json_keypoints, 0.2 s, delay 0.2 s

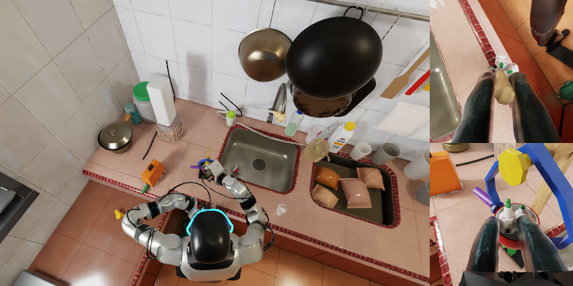R 374 8 144, 68 59 -45, 67 -74 3, 16. L 192 17 91, -3 -68 -73, -48 66 -59, 12. Camera -105 -2 1131, 54 -2 -84, -1 -100 2
{"right": {"points": [292.6, -61.9, 197.4, 361.5, 22.0, 143.1, 385.8, -5.2, 144.3]}, "left": {"points": [195.1, 98.0, 178.7, 184.1, 27.1, 81.2, 199.2, 6.2, 99.9]}}

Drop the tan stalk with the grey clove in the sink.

{"right": {"points": [292.6, -62.6, 195.7, 365.8, 16.3, 141.4, 381.5, -1.3, 142.1]}, "left": {"points": [195.1, 97.9, 178.9, 187.1, 23.2, 84.8, 196.6, 10.1, 96.5]}}
